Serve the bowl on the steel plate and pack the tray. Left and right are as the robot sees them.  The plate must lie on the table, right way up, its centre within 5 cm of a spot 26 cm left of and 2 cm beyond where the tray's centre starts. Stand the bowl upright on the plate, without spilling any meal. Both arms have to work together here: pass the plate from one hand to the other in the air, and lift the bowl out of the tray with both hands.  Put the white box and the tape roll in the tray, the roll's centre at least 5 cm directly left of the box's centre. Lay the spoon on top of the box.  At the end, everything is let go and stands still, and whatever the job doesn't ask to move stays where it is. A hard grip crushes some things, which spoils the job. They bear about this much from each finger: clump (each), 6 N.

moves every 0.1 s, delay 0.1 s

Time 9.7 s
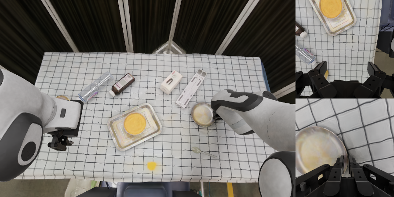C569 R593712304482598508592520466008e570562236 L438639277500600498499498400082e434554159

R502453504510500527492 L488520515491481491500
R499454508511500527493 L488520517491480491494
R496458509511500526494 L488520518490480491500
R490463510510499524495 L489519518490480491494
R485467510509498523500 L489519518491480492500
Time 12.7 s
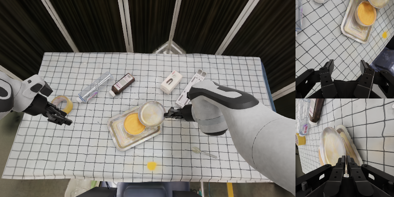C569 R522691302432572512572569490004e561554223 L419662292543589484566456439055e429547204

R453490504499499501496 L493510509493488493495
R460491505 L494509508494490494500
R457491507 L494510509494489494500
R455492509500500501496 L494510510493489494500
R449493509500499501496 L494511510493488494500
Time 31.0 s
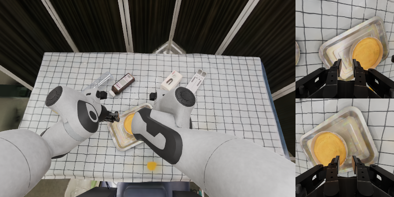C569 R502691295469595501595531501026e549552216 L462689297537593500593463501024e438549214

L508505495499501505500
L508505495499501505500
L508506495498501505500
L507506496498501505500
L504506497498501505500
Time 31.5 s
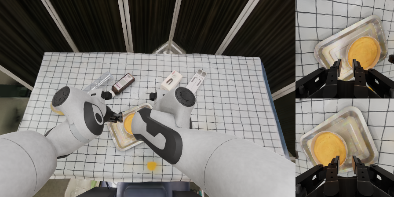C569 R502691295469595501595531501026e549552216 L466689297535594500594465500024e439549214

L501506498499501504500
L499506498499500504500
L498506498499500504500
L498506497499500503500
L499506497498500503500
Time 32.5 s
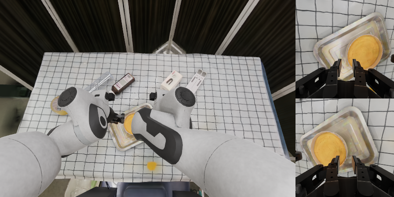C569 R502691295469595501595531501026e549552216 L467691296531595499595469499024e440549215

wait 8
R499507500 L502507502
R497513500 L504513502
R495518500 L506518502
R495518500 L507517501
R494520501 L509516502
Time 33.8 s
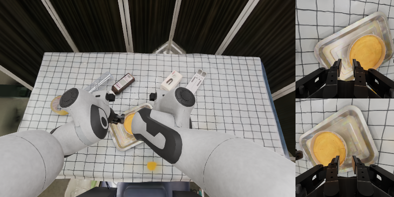C569 R502692294469595501595531500026e549552217 L466693296529596499596471499024e440550217

R493519503 L510514503
R492519504 L510512504
R491518505 L510512504501501497500
R491518505 L510513504501501497500
R491518505 L509513504501501497500
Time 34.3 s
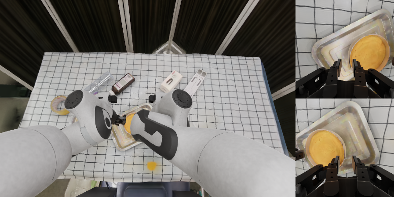C569 R502696293470595500595530500026e548554220 L468697295529596498596471501024e442551221

R492516505 L509511504
R493513504 L508508504
R494510504 L507505504
R495508504 L506503504
R495507504 L506503503
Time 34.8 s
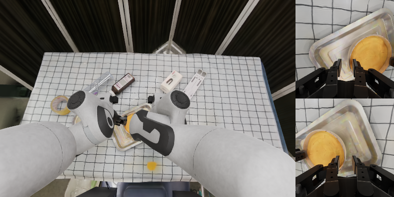C569 R501699294470595500595530500026e547555223 L469700296529596498596471501024e443552224

R495507504 L505503502
R496507503 L504503501
R497506502 L503502501
R498503502
hold
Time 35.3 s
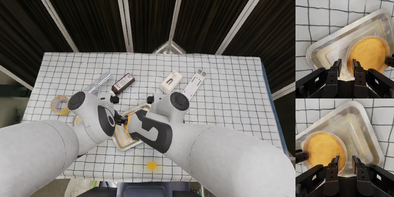C569 R500701294469595501595531501026e547556224 L470701296531595498595469499024e443553225

hold
R500498500
R500498499
R501498498
R501498498
R501498499
R501498499
R501498499
R501498499
R501498499500500500473 L499499499500500500476
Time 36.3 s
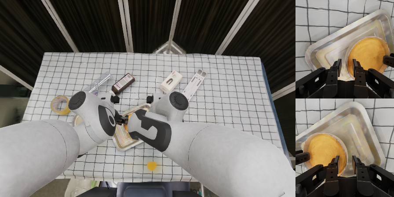C569 R499701295469595501595531501026e546556225 L470701296531595498595469499024e443553225

R501498499500500500473 L499499499500500500476
R501498499500500500474 L500499499500500500479
R501498499500500500488 L500499499500500500493
R502498498500500500495
R502499498500500500495
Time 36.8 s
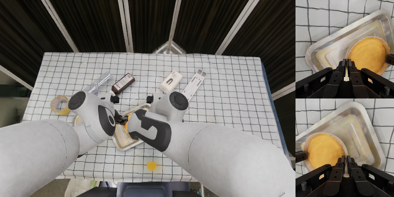C569 R499701295469595502595531501005e546556225 L470701296531595498595469499004e443553225

R502498498500500500495
R502499498
R502499498
R502499499
R501499499
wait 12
R500492499 L499491499
R500483499 L499482500
R494471500 L492470500
R488461499 L486460500
R475466500 L473464501
R464474500 L462472501
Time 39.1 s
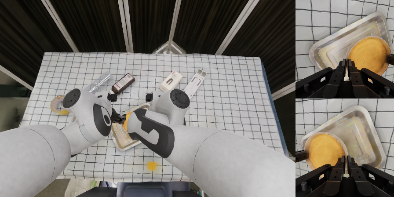C569 R497693295468595502595532502005e547554220 L468694297532595499595468500004e441551219

R460485500 L458483501
R453495501 L452493502
R450502503497501499495 L449498504499502503496
R448506505497501499495 L446501506500502503496
R445509506497501499495 L443501508500502503496
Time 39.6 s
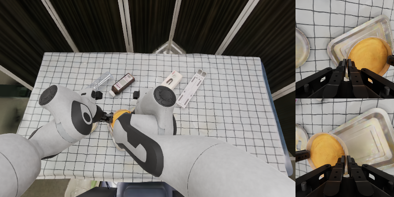C569 R484686295468595504595532502005e545553216 L455687296533594499594467501004e436548211

R444510508497501499495 L442501510501502503496
R444510509498502499495 L442501511501503503496
R444510510498502499495 L442500513501503503496
R444511510498502499495 L442500513500503502496
R445512510498502499495 L443501514500503502496
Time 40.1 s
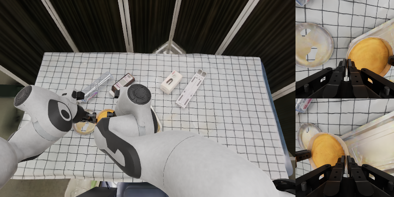C569 R466685295468595503595532503005e540556221 L437687296533594499594467502004e433548211

R445513511498503499495 L443502514500504502496
R445515511497503498495 L442504515499504503496
R446516511497503498495 L443506515498504503496
R446521511497503498495 L444511515498504503496
R450525511497503498495 L448515515498504502496
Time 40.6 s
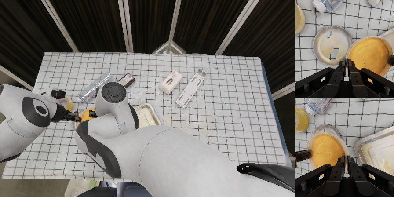C569 R448684296467594503594533504005e533560225 L418686297533594501594467502004e429549213

R458527510497503498495 L456517514498504502496
R468532509497503497495 L466522514498504502496
R477535509498503497495 L475525514498504502496
R484535509498503497495 L481525513498504502496
R487533509499503497495 L485524513499504502496
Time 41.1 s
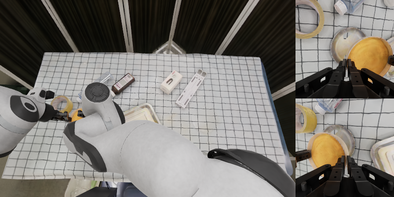C569 R436688297467594502594533503005e527566230 L406690298532595500595468502004e427551220

R490531510499502498495 L488522514500503501496
R492528510500502498495 L490520514
R493527510500502498495 L491518514
R494527510501502498495 L491518514
R494527510501503498495 L492518514501503501496
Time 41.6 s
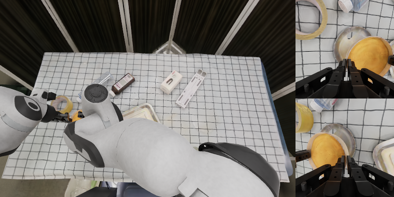C569 R434693297468595500595532502005e524569233 L405695298532595498595468502004e426553225

R494526510501503498495 L492517514501503501496
R495523510501503498495 L492514514501503501496
R495521510501502498495 L493512514
R495519510 L493510514
R496518510 L493509514
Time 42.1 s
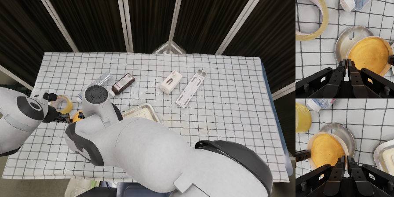C569 R434696297468595500595532502005e523571234 L405698298532595498595468501004e426554227

R496518510 L493508513
R496518509501502499495 L493508513
R496517508 L494508511
R498515505 L495507508
R500512503 L497504505
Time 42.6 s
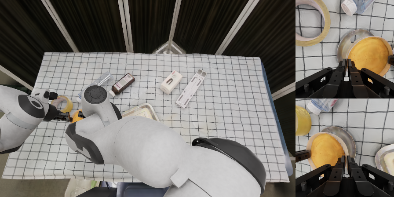C569 R433698299468595502595532502005e522572235 L404700300531595498595469499004e425555230

R501507501 L499499502
R502502499 L500495501
R503501497 L501496499
R503500497 L501496498
R503500497 L501496498
R503500497 L501496498
R503500497 L501496498
R503500497 L501496498
R503500497 L501496498
R503500497 L501496498
R503500497 L501496498
R503500497500500499515 L501496498500499500516
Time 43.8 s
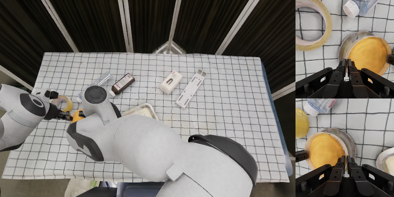C569 R432700300468595502595532501005e521575237 L403701301531595498595469499004e425556232

R502499498500500499515 L500497499500499500516
R502498499500500499515 L500497500500499500516
R498494501500501501506 L502501498
R493490503 L505506496
R492489504 L507509495
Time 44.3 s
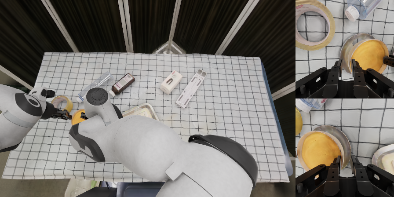C569 R435703299470595501595530501020e521574237 L401698302531595501595469499020e425555229

R493491503 L507508495
R494494502 L506507498
R495498501 L504506500
R496501500 L502505502
R497502500 L500504503
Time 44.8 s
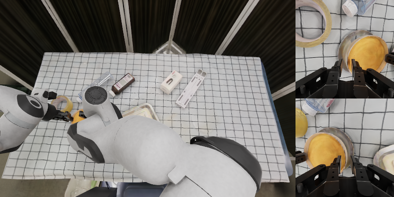C569 R434700300469595502595531501020e522573236 L403699300532595499595468499020e425555230

R502488500 L495491503
R508473501 L490478503
R520466507499502499506 L481469508500500503500
R531463512498505498506 L473461511500500506500
R541465516498507497506 L469457513500500508500
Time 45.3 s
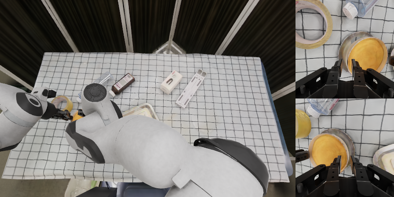C569 R434694301469595502595531500023e524571235 L402697302531595498595469500020e425555229

R538477512499506497500 L476464509500501506500
R542488513499506496507 L475473511500501508510
R544497513499507496507 L472482515499501509510
R548502517499508496507 L467487519499501511509
R542503514499506496500 L470491518499501510500
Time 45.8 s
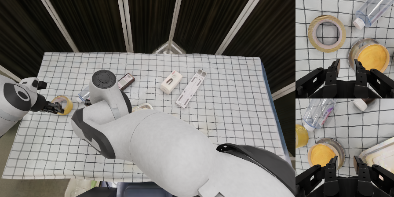C569 R446687308472596503596528491033e529566232 L393688308523597499597477499030e425554227

R543501516499506496507 L466498521499500511506
R544499516499507496507 L463505523498500512506
R547498518499507495506 L458509526498500514505
R541498514499506496500 L464508523498501512500
R543499515499506495507 L467510521499501511500
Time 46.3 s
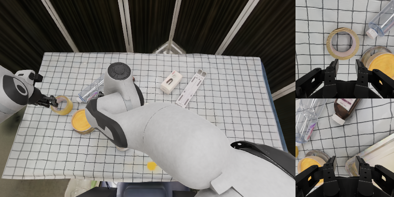C569 R459687316476597504595525482039e533565233 L384687315512599499599488500036e424556231

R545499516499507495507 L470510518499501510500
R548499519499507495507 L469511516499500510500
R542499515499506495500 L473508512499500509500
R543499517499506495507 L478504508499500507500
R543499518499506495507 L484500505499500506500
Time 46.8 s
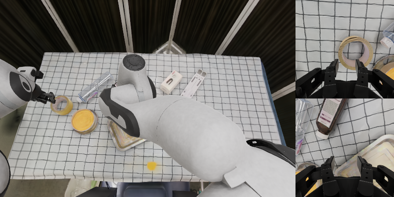C569 R473687323479598504594521473046e536565234 L378691321505600499600495500036e423560238

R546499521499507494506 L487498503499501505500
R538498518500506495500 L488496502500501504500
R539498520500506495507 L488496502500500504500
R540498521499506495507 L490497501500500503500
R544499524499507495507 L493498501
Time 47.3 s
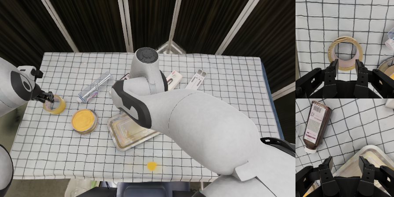C569 R487687329484599504592517464056e539565236 L375691322502600499600498499036e423561239

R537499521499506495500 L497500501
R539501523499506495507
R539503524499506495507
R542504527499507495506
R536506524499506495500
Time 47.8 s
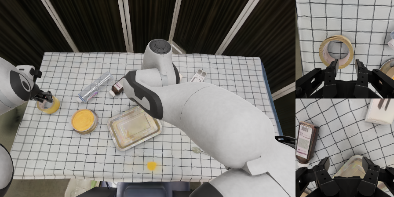C569 R500685336488599504589513456066e541565237 L374691322500600499600500499036e423561239

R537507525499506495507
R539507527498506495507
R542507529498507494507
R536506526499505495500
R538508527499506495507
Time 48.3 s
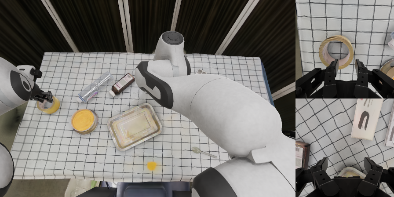C569 R514685343492600503585509448073e544567240 L374691322500600499600500499036e423561239

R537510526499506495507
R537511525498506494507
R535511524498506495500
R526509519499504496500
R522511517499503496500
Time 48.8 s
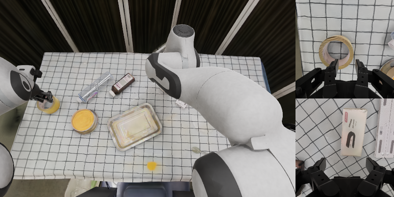C569 R526687350496600502580505441080e545570245 L374691322500600499600500499036e423561239

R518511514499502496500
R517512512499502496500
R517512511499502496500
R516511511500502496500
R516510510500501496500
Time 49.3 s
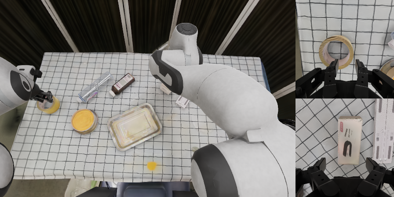C569 R530689354497600502578503438080e546573247 L374691322500600499600500499036e423561239

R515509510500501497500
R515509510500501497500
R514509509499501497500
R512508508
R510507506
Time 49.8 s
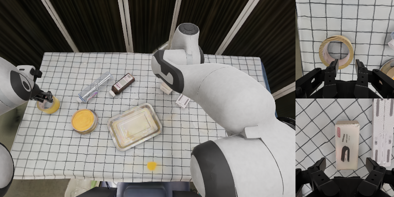C569 R533690355498600501577502436080e546575249 L374691322500600499600500499036e423561239

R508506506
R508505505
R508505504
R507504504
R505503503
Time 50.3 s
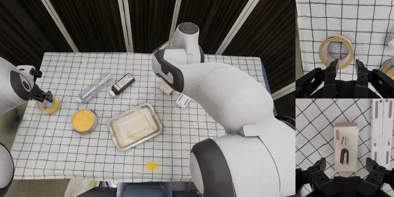C569 R534691356500600501577501436080e546576250 L374691322500600499600500499036e423561239

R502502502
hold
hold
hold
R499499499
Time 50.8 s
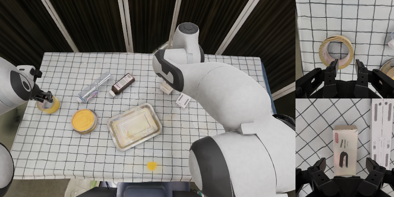C569 R535692357501600501577500436080e546577251 L374691322500600499600500499036e423561239

R499499498
R499499498
R499499498
R499499498
R499499498
R499499498
R499509499 L486501501
R499520499 L471502502
R499520499 L472502503
R499526500 L464505505
R499529502 L460508507
R498529504 L460510508
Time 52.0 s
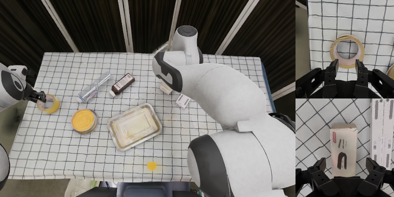C569 R536697356501600499577498436080e546579252 L365690322499600499600501501036e421562240

R498533504 L469519509
R498535505 L480527509
R498528505503501501500 L492525508
R498519506503501502500 L499527509500503498500
R498509506502501502500 L501525510
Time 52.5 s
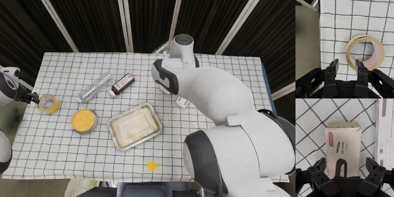C569 R536707355502600499577498436080e545583255 L355696322499600497600501501036e416567245

R498503506 L500524509502502499500
R498501506 L499519508502502499500
R498501506 L498517507502502499500
R498502505 L498514507502502499500
R499502504 L498514508502502499500
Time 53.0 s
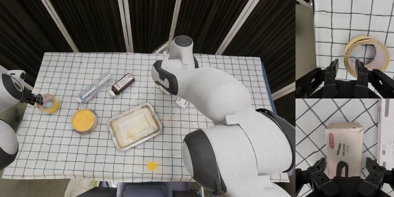C569 R535708356502600500577499436080e545584256 L356702322499600496600501501036e416570249

R499502502 L498514508502502499500
R499502501 L499515508503502499500
R499502501 L499515508503502499500
R499502501 L499512507502502499500
L499509507502502499500
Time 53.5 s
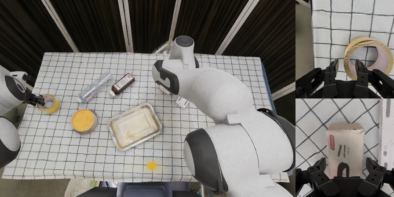C569 R535708357501600501576500435080e546584256 L356705323499600497600501501036e415572250

L499506507502502499500
L499505508502502499500
L499504508502502499500
L499505507502502499500
L499505506502502499500
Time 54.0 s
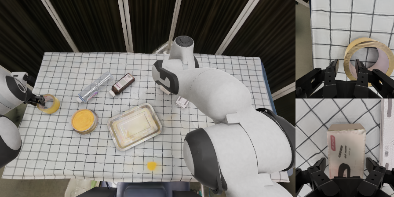C569 R535709357500600501576500435080e546585256 L356706323500600497600500501036e415573251

L499504504
L499503502
hold
hold
L500498500
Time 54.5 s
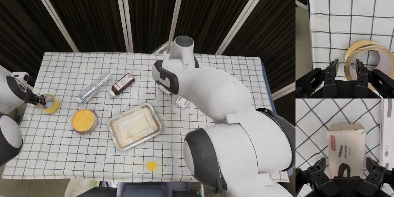C569 R535709357500600501576500435080e546585256 L355708324500600498600500499036e414574252

L501498500
L501498499
L501498499
L501498499
L501498499
L501498499
L501499499
R500499499500500500460 L501499499500500500464
R500499499500500500460 L501499499500500500464
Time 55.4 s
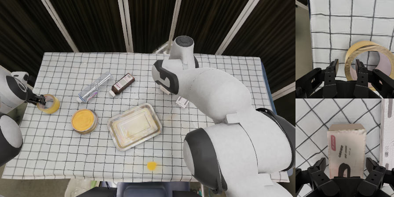C569 R535709357500600501577500436080e546585256 L355708325500600498600500499035e414574252

R500499499500500500460 L501499499500500500467
R500499499500500500460 L501499499500500500481
R500500499500500499460 L501499499500500500487
R500501499500500499460 L501499499500500500487
R500501499500500499460 L501499499500500500487
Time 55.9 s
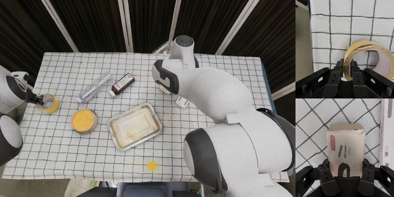C569 R535708357500600501577500436053e546584256 L355708325500600499600500499013e414574252

R500501499500500499460 L501499499
R500501499 L501499499
R500501499 L501499499
R500501499 L501499499
R501501499 L501499499
R501488499 L501492499
R501475499 L501485499
